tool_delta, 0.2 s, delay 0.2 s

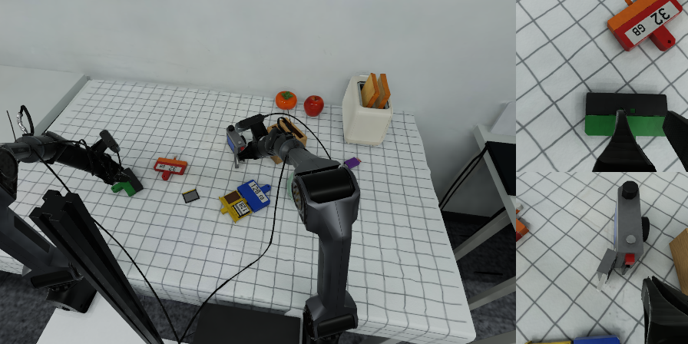R -15 675 625, -33 75 57, 87 0 49, 0. L -412 705 551, 39 87 30, 64 -3 -77, 39. Camera 766, 0 78 62, 100 -1 0

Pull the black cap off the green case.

R500500500 L474499491500501501499
